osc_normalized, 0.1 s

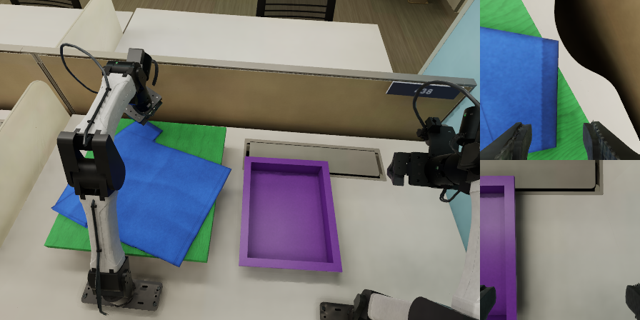R 275 -352 315, 46 1 -89, 2 -100 0, 81. L 495 350 161, 30 12 -95, 86 -46 21, 31. Camera -92 12 858, 55 3 -84, 10 -99 3

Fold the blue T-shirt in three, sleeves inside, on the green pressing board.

[0.000, 0.000, 0.000, 0.000, 0.000, 0.000, -1.00, 0.000, 0.000, 0.003, 0.000, 0.000, 0.000, 0.20]
